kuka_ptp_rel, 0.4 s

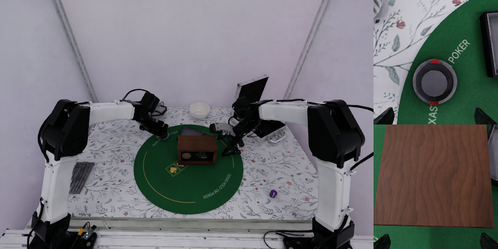R joints 24 117 88 -46 -33 -66, 365 -141 80, -2 57 -82, 100 6 2, 95. L joints -28 124 96 -32 -1 -1, 474 158 64, 45 -22 -87, -44 -90 0, 84. Camera -167 -1 655, 76 2 -65, 2 -100 0

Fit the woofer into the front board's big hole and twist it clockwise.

L: PTP_REL {A1 0.03, A2 0.13, A3 -0.02, A4 0.11, A5 0.02, A6 -0.06}
L: GRIP(84.2)
